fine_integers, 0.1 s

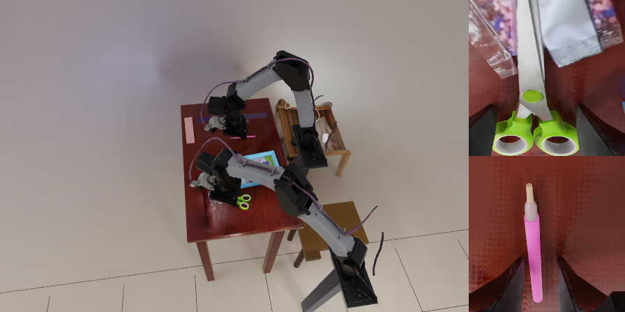R 267 -343 13, -1 -1 -100, -3 -100 1, 20. L 340 -43 13, -1 0 -100, -33 -94 0, 47. Camera 411 487 1076, -7 -56 -82, -99 13 0
26662,-34289,1257,31331,-445,-221,2018,33999,-4314,1256,30954,-5206,-147,4746

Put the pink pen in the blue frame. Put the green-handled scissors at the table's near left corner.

26514,-33993,756,31420,-614,-227,714,33657,-3888,556,31114,-5259,-342,3490
